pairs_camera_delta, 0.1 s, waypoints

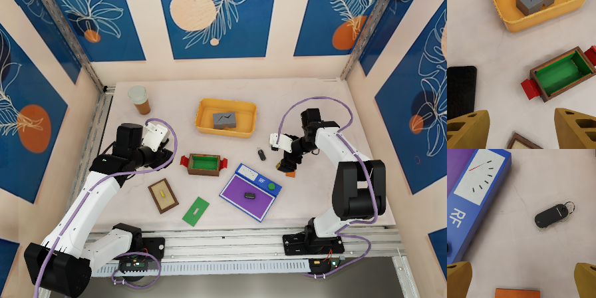R 210 28 984, -49 32 81, 17 -88 45, 77. L -200 6 883, 38 -16 91, 86 44 -28, 51. Camera 961, -2 -51 -86

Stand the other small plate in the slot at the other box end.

R: position x=+63 y=+26 z=+18 rotation rx=-2.5 ry=-0.4 rz=-1.0 grip=+1 | L: position x=+1 y=+0 z=+0 rotation rx=-0.6 ry=+0.5 rz=+0.3 grip=+1
